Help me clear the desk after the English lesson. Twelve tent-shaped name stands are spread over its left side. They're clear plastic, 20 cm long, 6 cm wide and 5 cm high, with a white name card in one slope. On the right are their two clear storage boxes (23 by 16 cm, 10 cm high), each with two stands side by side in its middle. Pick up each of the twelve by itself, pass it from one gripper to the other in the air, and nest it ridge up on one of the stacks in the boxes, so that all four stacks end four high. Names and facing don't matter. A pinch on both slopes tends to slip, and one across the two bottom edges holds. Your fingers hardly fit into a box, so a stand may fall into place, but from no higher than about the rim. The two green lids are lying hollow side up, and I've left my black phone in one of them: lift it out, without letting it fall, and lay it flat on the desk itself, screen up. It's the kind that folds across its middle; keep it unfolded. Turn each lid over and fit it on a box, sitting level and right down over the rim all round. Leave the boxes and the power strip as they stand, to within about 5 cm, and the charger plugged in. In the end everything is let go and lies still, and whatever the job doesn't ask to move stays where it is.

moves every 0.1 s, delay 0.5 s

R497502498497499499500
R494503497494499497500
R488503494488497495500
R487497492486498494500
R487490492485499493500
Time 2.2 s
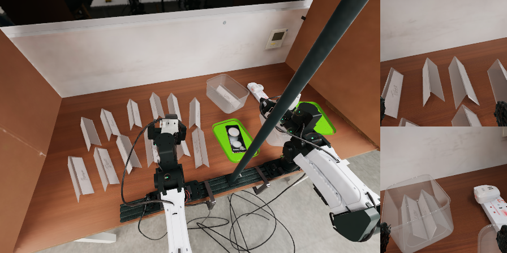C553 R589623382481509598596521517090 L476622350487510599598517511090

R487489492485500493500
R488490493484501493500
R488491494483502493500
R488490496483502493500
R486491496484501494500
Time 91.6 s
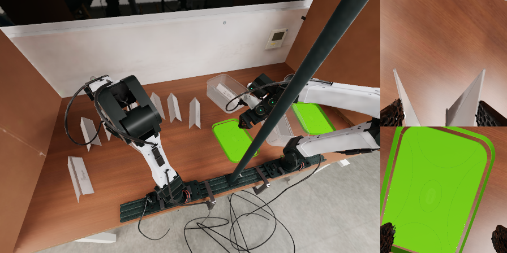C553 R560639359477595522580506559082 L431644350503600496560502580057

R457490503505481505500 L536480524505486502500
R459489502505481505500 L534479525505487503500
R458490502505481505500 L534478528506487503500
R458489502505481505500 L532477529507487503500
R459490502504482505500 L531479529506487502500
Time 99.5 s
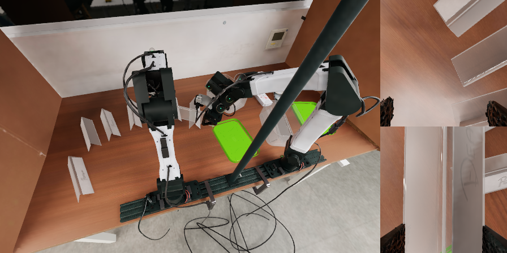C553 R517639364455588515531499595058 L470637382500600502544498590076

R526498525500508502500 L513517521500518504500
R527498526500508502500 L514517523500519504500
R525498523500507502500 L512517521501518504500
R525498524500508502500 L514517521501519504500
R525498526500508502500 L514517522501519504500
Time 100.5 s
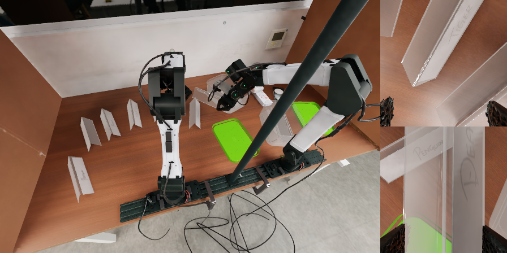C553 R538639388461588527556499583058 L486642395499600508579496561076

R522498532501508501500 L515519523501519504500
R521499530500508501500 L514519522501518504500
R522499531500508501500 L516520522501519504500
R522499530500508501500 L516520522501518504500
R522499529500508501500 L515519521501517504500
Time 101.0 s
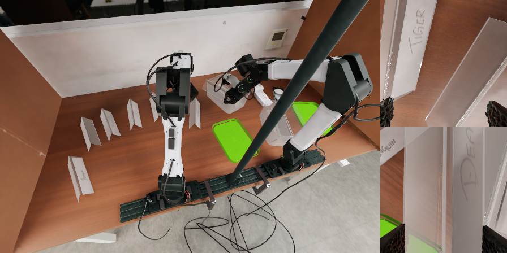C553 R549639399465588533568500573058 L494645401500599511591496541076

R514500519500505501500 L509518515500513504500
R511500515500504501500 L506517512500511504500
R511500515500504501500 L505516512500510503500
R512499517500505501500 L506517513499509503500
R511500515499504501500 L506518511499508503500
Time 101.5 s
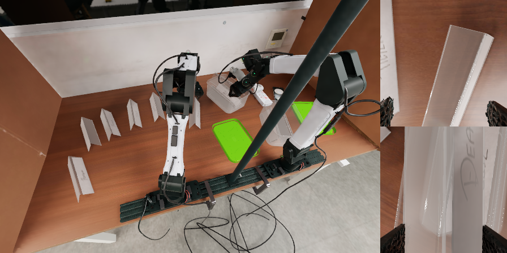C553 R558639412470587538577499563058 L502648409501599514598497519076

R509500512499503501500 L505519508498507503500
R508500511499503501500 L503518506498506503500
R508500510500503501500 L503517506498506503500
R508500510500503501500 L502517506498505503500
R508500510500503501500 L503517506498505503500
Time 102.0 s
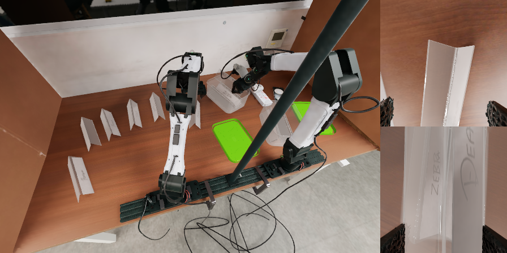C553 R562639418472587540581499558058 L506649413501599517600498506076

R506500509500503501500 L501517504498504502500
R504500507 L500517503497503502500
R503500505 L498517502497502502500
R503500505 L498517502497501502500
R503500504 L498517501497501502500
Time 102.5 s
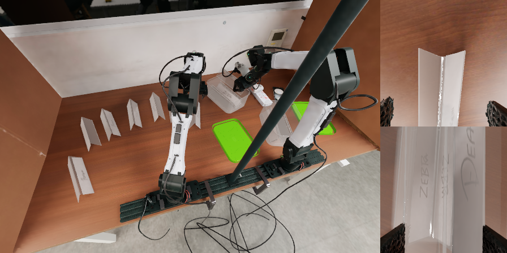C553 R565639421474587541583499556058 L508650415502598518600498499076

R503500504 L498517502498501502500
R503500503 L498514501
R502500502 L499508501
L499503502
L500501502
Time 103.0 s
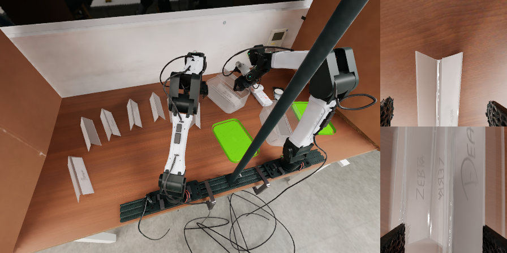C553 R566639422474587541584499555058 L509650415502598518600499497076

hold
hold
hold
R499500500500500501507
hold
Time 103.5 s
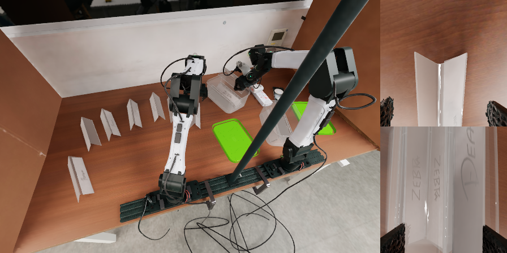C553 R567639422474587541584499554058 L508654415500599515600500496076

R499504500497500499500 L500506499
R499508501495501497500 L500512499
R500513501491501494500 L499522497
R500516500489502492500 L498530493496500500500
R500517502489502491500 L497532493496500501500
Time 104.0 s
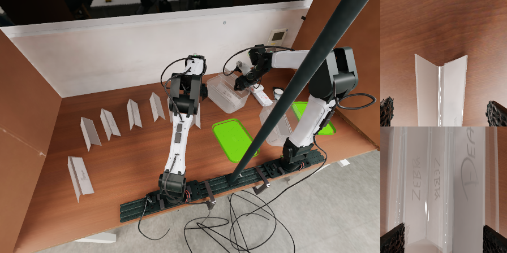C553 R567639422474587541584500554059 L508654416500599516600500496076

R500517502490503490500 L497532492496500501500
R498515501492502491500 L497525492496500501500
R497513500493501492500 L497519492497500500500
R497512500496500494500 L498515494
R498512501499500495500 L497514493
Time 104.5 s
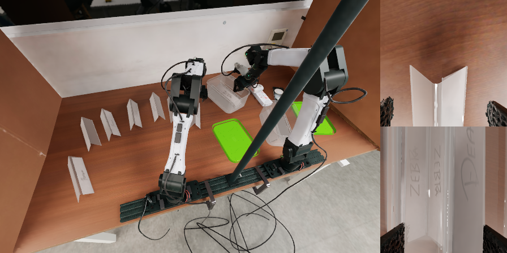C553 R567643423478593530585503552059 L509659418501598519600500496076

R498509499500499496514 L497510494497500500495
R497505498500499497513 L497508493497500500495
R497504498501499497507 L497507493497500500494
R498504498 L497507493497500500494
R498504498 L497507493497500500494
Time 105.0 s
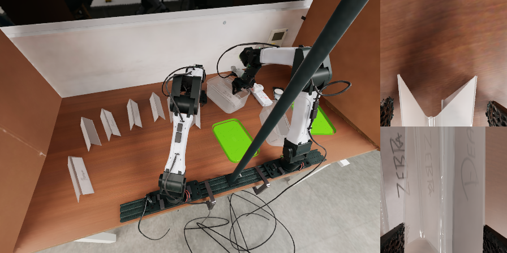C553 R567649424486597520587503549059 L509667417501598518600500496076

R498504497500499497500 L497507493497500500494
R499504496 L497507493497500500494
R500504497 L497507493497500500494
R501504497 L497507493497500500494
R501504497 L497507493497500500495
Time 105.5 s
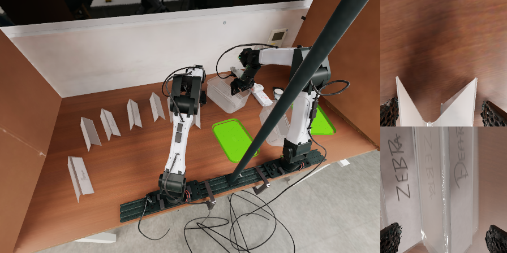C553 R567649424486597520587502549072 L509667417501598518600500496066

R500504497 L498507493497500500495
R500495497 L498498493497500500507
R500487498 L498490493497500500500
R499470498 L497473494497495500500
R498451503 L498456496498491500500
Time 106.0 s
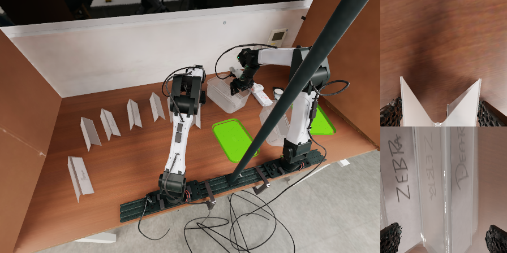C553 R567649424488597521587500550072 L509667417501598518600500495061

R488449498506497503511 L499446507504485499500
R481455487507494505511 L500444514508481499500
R481463480506493505506 L500455510506481500500
R480471471506492505500 L497460504506480500500
R480480466505492505500 L494468500505480500500
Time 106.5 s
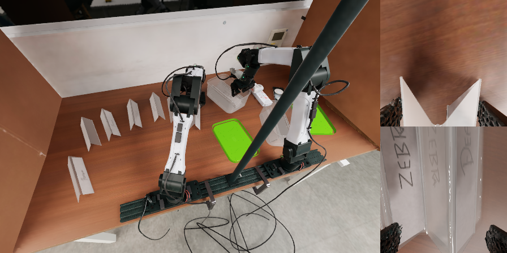C553 R567647421490598515587501550072 L508665413499599511600501496061

R478485465504491505500 L493470494504480500500
R476486465505491506500 L488467489505480500500
R475485465505491507500 L484463485506479500500
R476485465505492507500 L482459485508479500500
R475485465505491508500 L480457486509479500500
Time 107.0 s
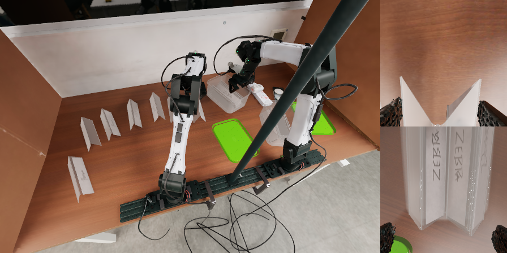C553 R561638415487597519583500556082 L507652414496599512599502515061

R476486464504491508500 L476460484509478500500
R477487465503492507500 L474465484508478500500
R476487465503492507500 L473467484508477500500
R475488464504492508500 L474467483508477500500
R477488465504492507500 L475468483507478500500
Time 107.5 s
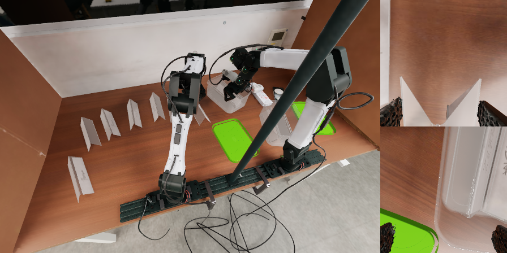C553 R551638401481596522575499567082 L504650406492599507594505535061

R478488465504492507500 L475467483508478500500
R477489466504492507500 L474468482508478501500
R479490467503493506500 L475470483508479501500
R479490467503493506500 L475470483508479501500
R480489468504493506500 L475471482507479501500
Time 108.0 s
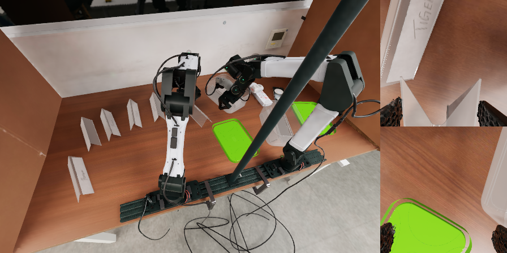C553 R541638386474594522565500576082 L495646398490599506583506556061

R482489470504494506500 L476472483507479501500
R489489480503497505500 L482474488507484501500
R491489485503498505500 L484476488506486501500
R492490487503498504500 L485477488506487501500
R491489486503497504500 L484477488505488501500
